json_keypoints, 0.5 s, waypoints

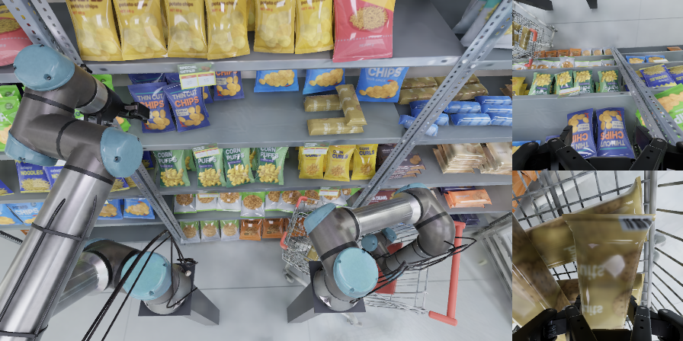R 194 -555 -716, -34 42 -85, -62 -77 -13, 60. L 366 331 309, 45 -2 -89, 2 100 -1, 88. Camera -160 -4 877, 53 -1 -85, -2 -100 1
{"right": {"points": [234.0, -604.5, -614.9, 218.5, -523.9, -711.1, 168.9, -585.5, -721.7]}, "left": {"points": [311.6, 332.9, 415.8, 367.5, 384.6, 308.5, 364.9, 277.0, 309.4]}}

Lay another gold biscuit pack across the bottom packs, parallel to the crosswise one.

{"right": {"points": [242.7, -590.7, -431.5, 257.0, -510.3, -527.8, 186.4, -545.1, -535.0]}}
